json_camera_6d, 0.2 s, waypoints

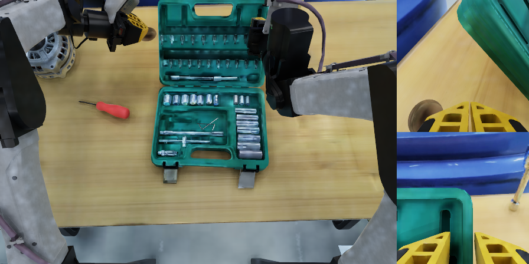R 151 -243 594, 1 -77 64, 100 2 0, 19. L -135 -251 651, 82 -12 57, 40 83 -39, 0. Camera 578, -1 -40 -92
{"right": {"position": [0.151, -0.243, 0.594], "rotation": [0.010, -0.642, -0.767, 1.000, 0.015, 0.000], "gripper": 0.019}, "left": {"position": [-0.135, -0.251, 0.651], "rotation": [0.423, -0.539, -0.728, 0.396, 0.833, -0.387], "gripper": 0.000}}

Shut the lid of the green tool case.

{"right": {"position": [0.148, -0.241, 0.558], "rotation": [-0.019, -0.540, -0.841, 1.000, 0.004, -0.025], "gripper": 0.000}, "left": {"position": [-0.136, -0.252, 0.650], "rotation": [0.416, -0.536, -0.734, 0.394, 0.834, -0.386], "gripper": 0.001}}
